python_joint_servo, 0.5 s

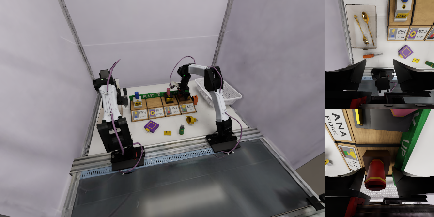R joints 17 128 113 -70 -13 -73, 424 -172 78, 1 24 -97, 100 1 1, 89. L joints 10 56 66 -66 6 8, 210 328 227, 58 0 -82, 1 -100 1, 89. Camera -432 176 756, 72 -14 -68, -19 -98 0
right.servo_j([0.293, 2.232, 1.965, -1.223, -0.227, -1.278])
right.gripper.move(0.089)
left.servo_j([0.172, 0.970, 1.158, -1.150, 0.112, 0.134])
left.gripper.move(0.089)

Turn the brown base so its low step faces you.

right.servo_j([0.304, 2.233, 1.943, -1.204, -0.230, -1.270])
